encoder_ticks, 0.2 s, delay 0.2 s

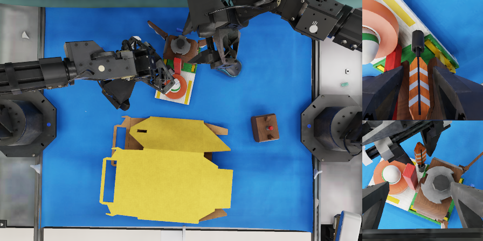R joints -35 6 11 38 49 -66, 187 -27 200, -13 62 -77, 98 21 0, 64. L joints 17 12 17 13 43 146, 167 52 96, 24 -24 -94, 73 69 1, 29. Camera 3 -3 722, 2 0 -100, 2 -100 0
1651,2121,2176,2485,2610,1297,64,2241,2184,2245,2195,2536,3713,29

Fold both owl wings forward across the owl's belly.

1651,2121,2176,2485,2610,1297,64,2261,2110,2227,2145,2628,3780,30
